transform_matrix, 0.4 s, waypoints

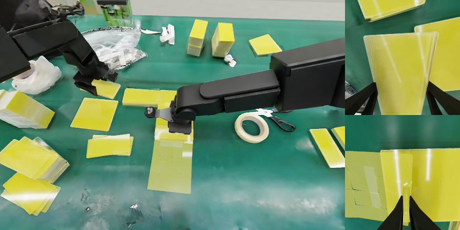R 446 9 42, 5 14 -99, 100 -3 5, 8. L 611 315 44, 1 0 -100, -96 26 -1, 70. Base. Camera 220 25 525, 49 -1 -87, 3 -100 2
right matrix: 0.023 0.999 0.050 0.446 0.990 -0.030 0.141 0.009 0.142 0.046 -0.989 0.042; gripper: 0.008
left matrix: -0.264 -0.964 0.009 0.611 -0.965 0.264 0.001 0.315 -0.004 -0.009 -1.000 0.044; gripper: 0.070
base: 0.000 0.000 0.000

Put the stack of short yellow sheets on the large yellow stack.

right matrix: -0.001 0.990 0.138 0.519 0.970 -0.032 0.241 0.010 0.243 0.134 -0.961 0.041; gripper: 0.000
left matrix: -0.156 -0.988 0.005 0.559 -0.988 0.156 0.001 0.320 -0.001 -0.005 -1.000 0.045; gripper: 0.055
base: 0.000 0.000 -0.001
